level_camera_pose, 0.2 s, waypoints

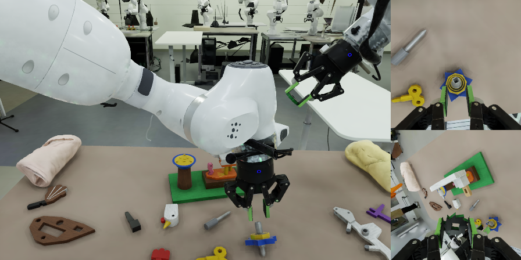R 260 239 669, -67 74 8, 69 65 -31, 41. L 144 447 468, 16 99 5, 99 -16 1, 32. Camera 541, 0 45 89, 100 0 0
R565560417433574508569565469041 L536612367516599505599484501032

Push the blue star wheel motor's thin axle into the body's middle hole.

R565560417433574508569565469001
